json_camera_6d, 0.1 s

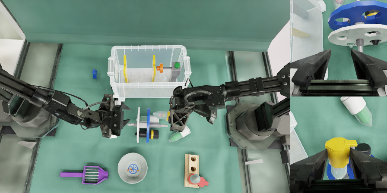R 108 76 852, -11 35 93, -13 93 -36, 36. L -66 70 825, 70 2 72, -4 100 1, 34. Camera 924, 1 -40 -92
{"right": {"position": [0.108, 0.076, 0.852], "rotation": [0.986, 0.156, 0.054, -0.126, 0.925, -0.357], "gripper": 0.036}, "left": {"position": [-0.066, 0.070, 0.825], "rotation": [0.716, 0.042, -0.696, -0.045, 0.999, 0.015], "gripper": 0.034}}

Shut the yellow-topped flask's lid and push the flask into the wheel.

{"right": {"position": [0.112, 0.076, 0.861], "rotation": [0.998, 0.051, 0.040, -0.032, 0.923, -0.384], "gripper": 0.000}, "left": {"position": [-0.066, 0.070, 0.825], "rotation": [0.716, 0.043, -0.696, -0.045, 0.999, 0.015], "gripper": 0.034}}
